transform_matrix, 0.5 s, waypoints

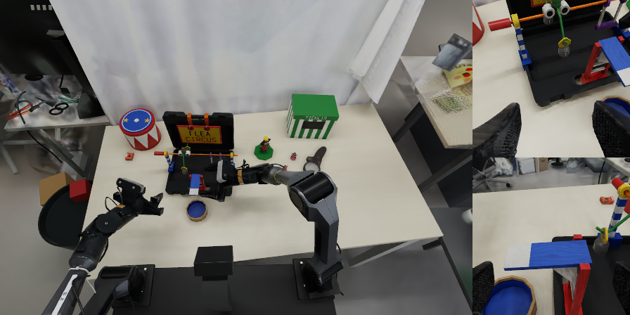R 310 58 141, 9 93 -36, 99 -10 -1, 97. L 245 233 194, 71 -29 -64, -37 -93 0, 60. Camera -112 -33 950, 54 -3 -84, -5 -100 0
right matrix: 0.042 0.995 0.093 0.310 0.361 -0.102 0.927 0.058 0.931 -0.005 -0.364 0.141; gripper: 0.097
left matrix: 0.596 -0.370 0.712 0.245 -0.234 -0.929 -0.287 0.233 0.768 0.004 -0.641 0.194; gripper: 0.060

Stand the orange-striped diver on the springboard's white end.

right matrix: 0.049 0.996 0.075 0.305 0.362 -0.088 0.928 0.052 0.931 -0.019 -0.364 0.141; gripper: 0.099
left matrix: 0.597 -0.370 0.712 0.245 -0.233 -0.929 -0.287 0.233 0.767 0.006 -0.641 0.194; gripper: 0.061
